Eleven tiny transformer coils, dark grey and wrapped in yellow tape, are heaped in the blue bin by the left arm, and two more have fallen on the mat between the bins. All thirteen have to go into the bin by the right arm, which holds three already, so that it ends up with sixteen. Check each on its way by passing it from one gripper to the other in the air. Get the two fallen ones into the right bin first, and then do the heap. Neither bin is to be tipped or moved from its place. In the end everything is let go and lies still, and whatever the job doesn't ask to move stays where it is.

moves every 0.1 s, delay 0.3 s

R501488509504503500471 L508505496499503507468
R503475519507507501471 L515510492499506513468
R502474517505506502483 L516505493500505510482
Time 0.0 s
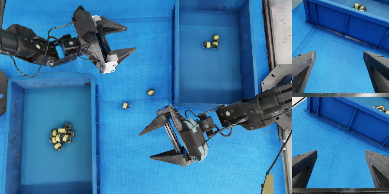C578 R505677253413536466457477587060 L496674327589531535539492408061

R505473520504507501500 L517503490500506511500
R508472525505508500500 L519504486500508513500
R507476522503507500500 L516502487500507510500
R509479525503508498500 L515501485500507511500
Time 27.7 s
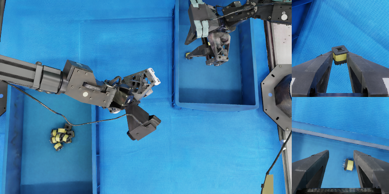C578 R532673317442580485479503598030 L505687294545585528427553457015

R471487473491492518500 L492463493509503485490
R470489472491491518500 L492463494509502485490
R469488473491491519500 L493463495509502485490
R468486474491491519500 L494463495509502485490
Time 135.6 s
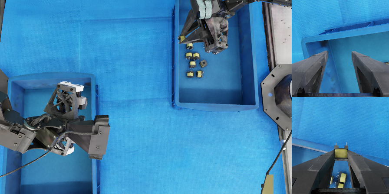C578 R531668325442580484481506598013 L466667274523592531486535407030

R522528520503507486490 L481518495489488506500
R518524517503506489490 L485514496491490505500
R517527518504507488490 L485515496490489505500
R518532518504508486490 L482517494489487506500
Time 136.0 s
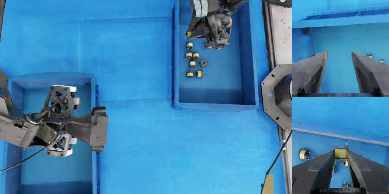C578 R537674330452587490488505599013 L461671272515596523496524403030

R515527514503506489490 L485515496491489505500
R512530510503504491490 L485515496491489505500
R509532508502503492490 L485515496490489505500
R509534506502503492490 L485515496490489504500
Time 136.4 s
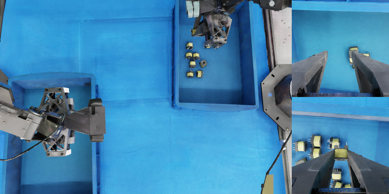C578 R542683336465594497497502600013 L457676270507599513508512401030

R507522502501502495490 L489511499494493503500
R504515499 L490512498496496502500
R503512498 L490515497498498502500
R503512497 L489516497498498502500
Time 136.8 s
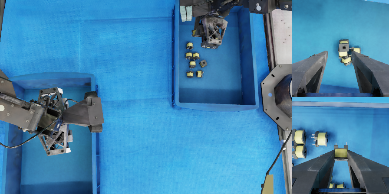C578 R544692339472596501501499600013 L453680268502600503519503402030

R503511496 L489515498499498502500
R502509497 L490515498
R503509496 L490514498499499503500
R503509496 L490514497499500503500
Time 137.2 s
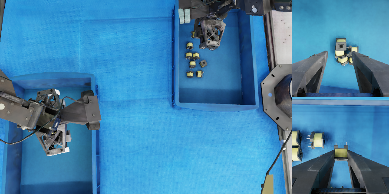C578 R544695340472596501501499600013 L451683267503600501523500403030

R503508496 L490513498
R503508496 L490513498499500503500
R503507496 L492511499
R503505496 L493509499
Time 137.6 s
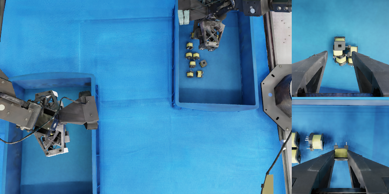C578 R544696340472596501501499600013 L449685267502600500524499403030

R503505496 L495507500
R503504497 L494507500
R502503497 L495506500
R501502498 L495506500
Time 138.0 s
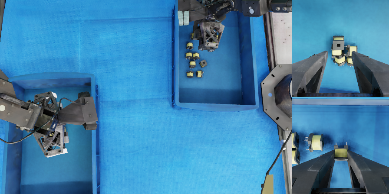C578 R544697339472596501501499600013 L449687266502600499525498403030

L495505500
L497503501
L499502500
hold
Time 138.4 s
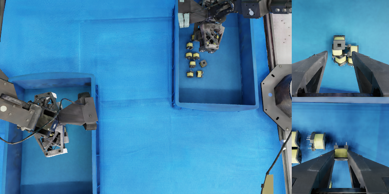C578 R545698339473596501501499600013 L448688266500600499525499403030

hold
hold
hold
R500500500500500500514 L500503500
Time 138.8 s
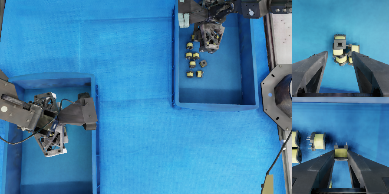C578 R545698339473596501501499600013 L447688266500600499524499403030

R500500500500500500511 L499506500
R500500500500500500508 L500508500
L500505501
L500505500
L500507500
L501508500
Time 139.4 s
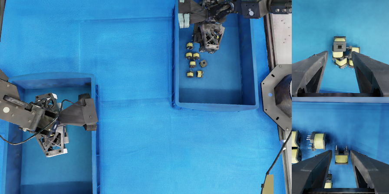C578 R545698339473596501501499600023 L447690266500600499524499403030

L500506500
R501498500 L500506501
R500495500 L500507501
R500493500 L500508501
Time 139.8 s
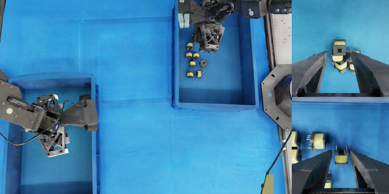C578 R545698339473596501501499600023 L448693266500600499524499403030

R499492501 L500505501
R498490502 L500506501
R498489502 L500507501
R498488503 L499509501
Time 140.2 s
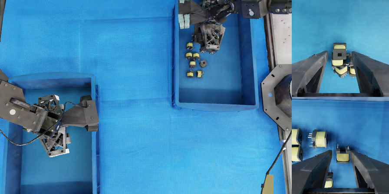C578 R545698338474597500500500600023 L448695266500600499524499403030

R497489503 L500506501
R496491504 L499503501
R496492504
R495492504
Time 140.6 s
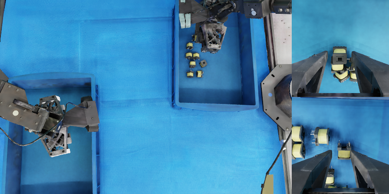C578 R546696338474597499500500600023 L448697266500600499524499403030

R495493505
R495493505
R497495503
R498496502
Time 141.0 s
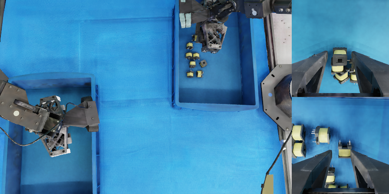C578 R546696338474597500500500600023 L448698266500600499524499403030

R499498502
R499498501
hold
hold
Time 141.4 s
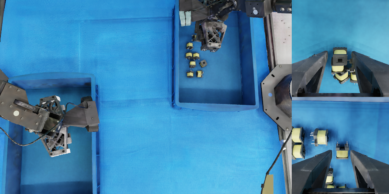C578 R545695338473596501500499600023 L447698266500600499524499403030

hold
L500500500500500500470
L501500500500500499470
L501500500500500499484
L500500500500500500487
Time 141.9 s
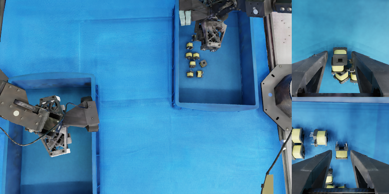C578 R545694339473596501500499600023 L447698266500600499524499403016

L500499500500500500487
L499500500501500500487
R498487498499498504508 L501487501502502499490
R496474496498497507508 L503474501504504499490
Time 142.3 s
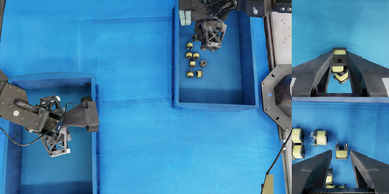C578 R545694339473596501501499600023 L447698266500600499524499403014

R492469492497495511505 L509466502508509496490
R489471490497494513500 L513465502511514493490
R486474487496494514500 L518467503513516491490
R486477484495495514500 L521468505513516491490
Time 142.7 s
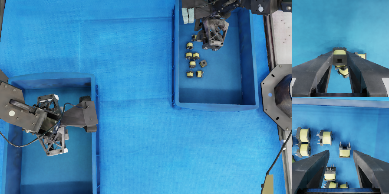C578 R543687337466594498496501600030 L447692268499600505519505402014

R484481481495495513500 L525470507514516491490
R484484479495494513500 L526471508514516492490
R484486478495494513500 L528473508514517492490
R482486475494493513500 L529474508514517491490
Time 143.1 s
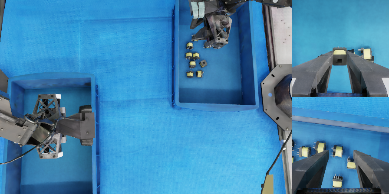C578 R537677332450586491488503599030 L452683270509598520501520402014

R481487474494493513500 L530476509514517491490
R481489473494493513500 L531477509514518491490
R481489473494493513500 L532478510514517491490
R481490473494493513500 L532480510514517492490
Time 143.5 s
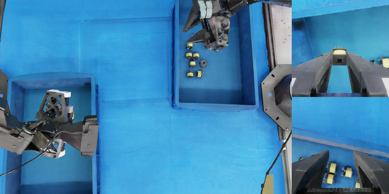C578 R530670325436575482478504597030 L461675275524591535482539410014

R480490473494493513500 L533481509514517492490
R480491473494493513500 L533483510514517492490
R481493472494493512500 L534483510514517492490
R481493473493493512500 L534483512514516492490
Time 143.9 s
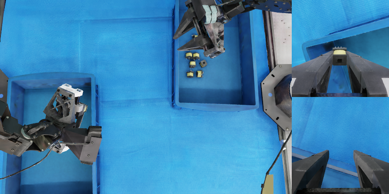C578 R523665318427564474469503595030 L469671278537583543469554422014

R481494473493493512500 L533483514514516492490
R480493474493493512500 L532483514514516492490
R481492474494493513500 L531483513515516492490
R480490475494493513500 L529484513515516493490
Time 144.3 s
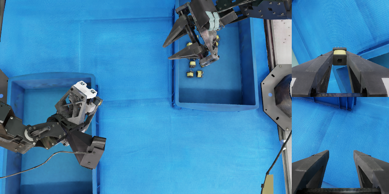C578 R515660308420548464460502591030 L480665282554570546459570442014

R480487476494493513500 L528483513515516493490
R479484477494493513500 L527482514515516493490
R480476479496495510500 L527470515511511495490
R480470480497497505500 L528457515506506497490
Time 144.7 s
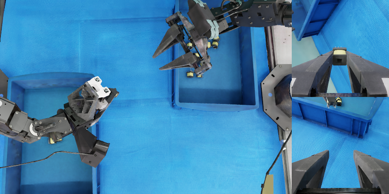C578 R510656301417534455453500588030 L489660286567558545456581462014

R487478486498498503500 L521463510502501496490
R494488493 L512474506499499495490
R497496499 L506484501499499496490
R498497500 L505486500499500497490
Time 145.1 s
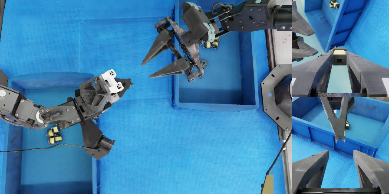C578 R504648294417526451449499586030 L497653290573552544453585476014

R498497500 L505487501499500497490
L505487501499499496490
L503489502499499497490
L502493501
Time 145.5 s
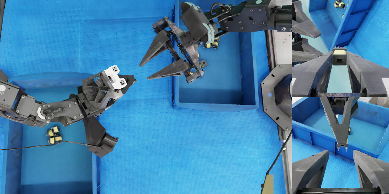C578 R503647294417525450448499586030 L497651290573552544454585476014

L501496501
hold
hold
hold
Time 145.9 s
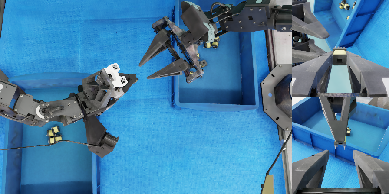C578 R503647294417525450448499586030 L498649290574551544456586475014

R500502499
R495503496
R491503494
R489504492
R493502494
R494502495
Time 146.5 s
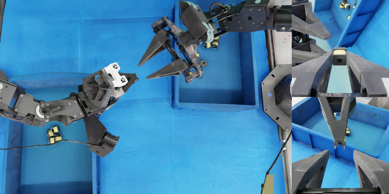C578 R501647293417524450449500586030 L498649291574551544456586475014

R494502495
R493503495
R492503494
R492503494
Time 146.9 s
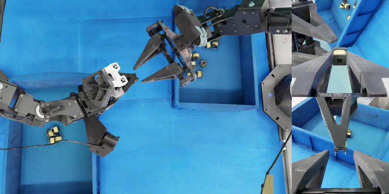C578 R499648292417524450449500586030 L498649291574551544456586475014

R495502496
R497501498
hold
hold
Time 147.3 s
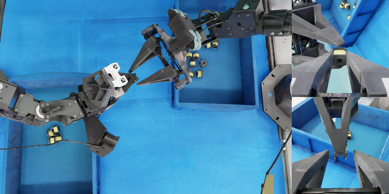C578 R497649290417525450449500586030 L498649291574551544456586475014

hold
hold
hold
hold
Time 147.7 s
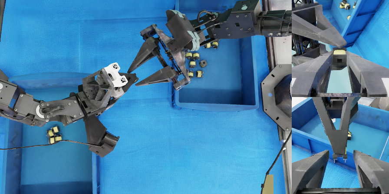C578 R497649290417525450449500586030 L498649291574551544456586475014

hold
R501500499501500500469
R501500500501500500469
R501499499500500500483
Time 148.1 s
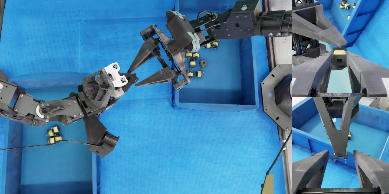C578 R497649290417525450448499586030 L498649291574551544456586475014

R501499500500500500488
R501499500500500500488
R500499500500500500488
hold
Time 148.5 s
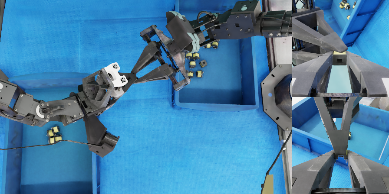C578 R497649290417525450448499586013 L498649291574551544456586475014

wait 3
L500500500500500500517
L500500501500500500517
L500500501500500500513
hold
R500498500
hold
hold
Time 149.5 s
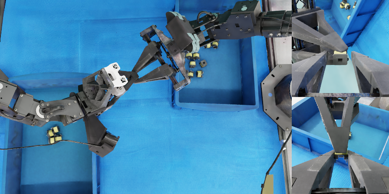C578 R497649290417525450448499586013 L498649291574551544456586475029

L487502494498501504500
L474503488496502508500
R514505506501503493490 L467508485495503512500
R527509511503506487490 L467515483494504514500
R525511511504506489490 L477514488495503511500
R527517513504507488490 L477515489495502511500
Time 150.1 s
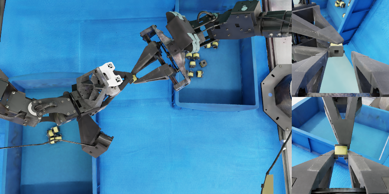C578 R499649290418529451449501586013 L491649288570559540448581473029

R532523514504508485490 L474519489495503514500
R527521513504507487490 L479516490496503511500
R528522513504507486490 L478517489495503511500
R532526513504508484490 L475520488494503513500
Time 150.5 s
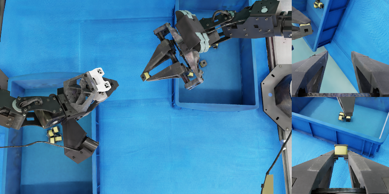C578 R508652293419542459457504590013 L483652285563570534437572470029

R527523512504506487490 L479518490495503511500
R528524512505506486490 L478519489495503512500
R532528513505508484490 L475521488495504514500
R526524511504506487490 L479518490496503512500
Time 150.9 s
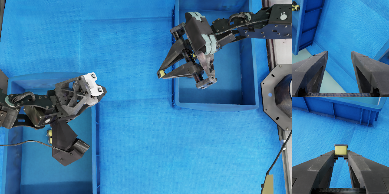C578 R517658296424556467464506593013 L477657282555579528428562468029

R527525511505506486490 L478519490496503512500
R531530512504508483490 L475522489495503514500
R526526510504506487490 L479519491496503512500
R527526510505505486490 L478520491495503512500
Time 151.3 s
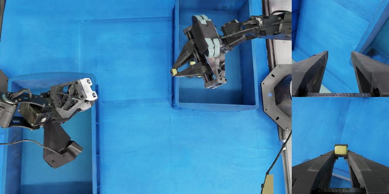C578 R524663299430567475472507596013 L471661280546586523421552467029

R531529511505507484490 L474523490495504514500
R526526509504505487490 L479519493496502511500
R526528508505504486490 L478520493495502512500
R530531508505506483490 L475523492495503514500
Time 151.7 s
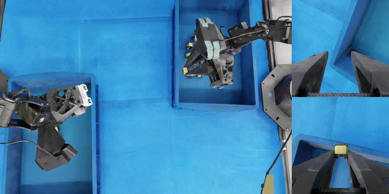C578 R534670303440578484483507598013 L464666276535592516413539469029

R525526506504504486490 L479520494496502512500
R526527506505504486490 L478523494496502514500
R530532508505506484490 L475526493495502516500
R525528506504504486490 L479523494496502513500
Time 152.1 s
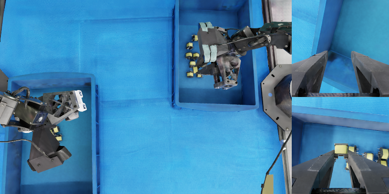C578 R542677305452587491491505599013 L458670274525596509409527469029

R523531506503502488490 L479523495496502513500
R522534505503502489490 L479523495496502513500
R521535505502503489490 L479523495496502513500
R516527503502502492490 L484518496498501510500
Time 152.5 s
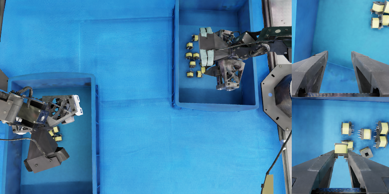C578 R549684307463593498498501600013 L452675271513599504405514471029

R511521501501500494490 L485519497499501507500
R507518500501499496490 L485520497499501506500
R507517500500499497490 L485520496499501505500
R507515500 L486518496500501504500
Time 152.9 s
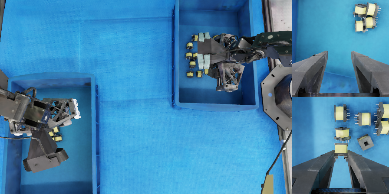C578 R553691308470595501501499600013 L448680270505600500404505472029

R507514500 L488517496500501504500
R507514500 L488516496500501504500
R506513500 L488516497500500504500
R507513500 L488515496500500504500
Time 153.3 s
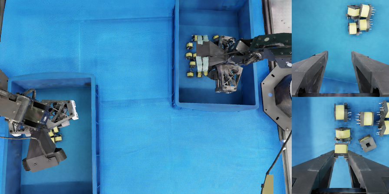C578 R553694308470595501501499600012 L446684270504600499404503473029

R507512501 L488513497500501504500
R507510500 L489511497500501504500
R507509500 L491509498500500504500
R507509500 L492508498500500503500
